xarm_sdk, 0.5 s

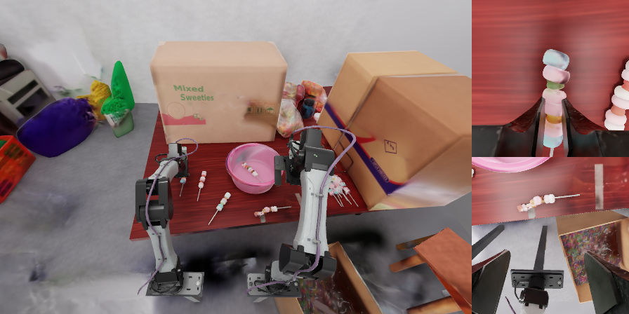R 282 -235 303, 47 1 -88, 0 -100 -2, 87. L 484 241 52, 55 5 -84, 9 -100 0, 17. Camera -104 -23 889, 65 -1 -76, 1 -100 2
right.set_servo_cartesian([281.7, -234.7, 302.9, -179.0, -27.8, -0.5])
right.set_gripper_position(850)
left.set_servo_cartesian([484.4, 241.4, 52.5, -179.9, -33.3, 5.3])
left.set_gripper_position(170)

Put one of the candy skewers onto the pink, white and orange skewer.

right.set_servo_cartesian([281.6, -234.7, 302.9, -179.0, -27.8, -0.4])
left.set_servo_cartesian([489.9, 240.4, 70.8, -180.2, -35.6, 6.3])
left.set_gripper_position(105)
